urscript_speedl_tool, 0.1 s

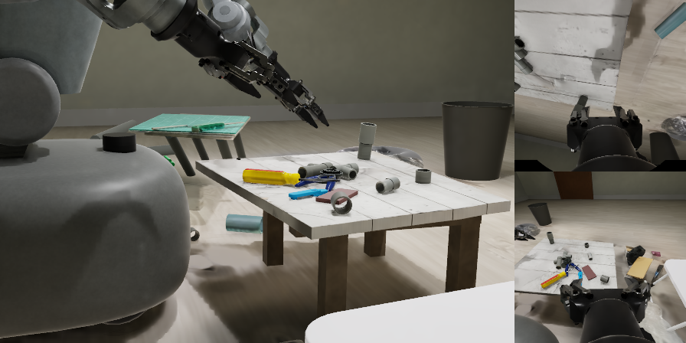R 26 70 870, 69 59 41, 49 3 -87, 97. L 139 166 1416, 69 72 11, -34 19 92, 55. Camera 459, 0 19 98, 100 0 0

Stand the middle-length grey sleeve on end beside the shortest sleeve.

speedl(in_tool([0.000, 0.000, 0.000, 0.00, 0.00, 0.00]), a=5) # right
rq_move(0) # right
speedl(in_tool([0.100, 0.221, -0.154, 0.32, 0.30, -1.13]), a=5) # left
rq_move(107) # left
